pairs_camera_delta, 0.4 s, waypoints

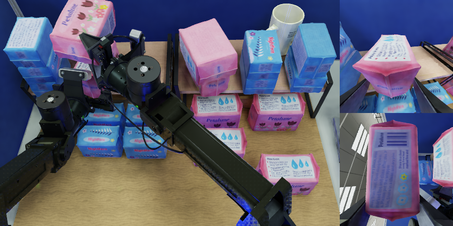R -180 -140 692, -74 -61 29, -4 47 88, 69. L -207 -76 858, 22 -66 72, 98 15 -17, 88. Camera 859, -6 -55 -83

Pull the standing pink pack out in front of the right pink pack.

R: grip=-40 | L: position x=+4 y=-11 z=+11 rotation rx=+0.1 ry=+0.1 rz=+0.0 grip=-4
